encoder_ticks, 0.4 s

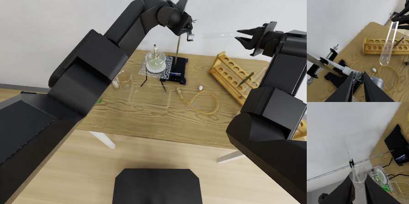R joints -36 6 -26 -81 -63 -40 72, 704 -298 313, 78 55 -29, -33 -3 -94, 19. L joints 56 0 -38 55 38 -29 -49, 726 -103 328, 40 -72 -57, -87 -48 -1, 17. Torso joints 20. Base. Camera 217 27 631, 51 0 -86, 1 -100 0
1637,2117,1747,1130,1326,1589,2866,19,2687,2049,1616,2673,2483,1716,1494,17,20,0,0,2048

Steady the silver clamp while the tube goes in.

1646,2114,1778,1130,1288,1581,2836,6,2686,2049,1616,2669,2485,1714,1494,11,20,0,0,2048
